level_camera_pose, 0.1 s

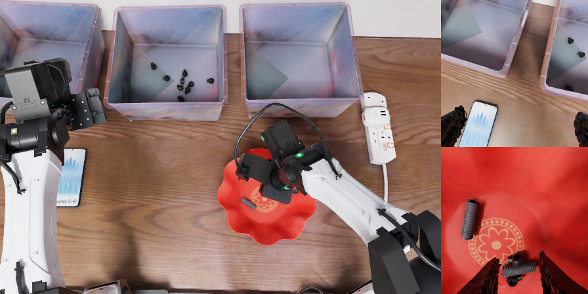R 127 853 223, -17 98 9, 30 -4 95, 32. L -295 665 338, -13 77 62, 98 0 21, 89. Camera 914, 1 94 35, 100 -1 0
R532713306483598509530496595032 L426666335487577562598500521089

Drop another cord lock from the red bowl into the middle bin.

R534713305484598510529495596032 L426666334487578562598500521089
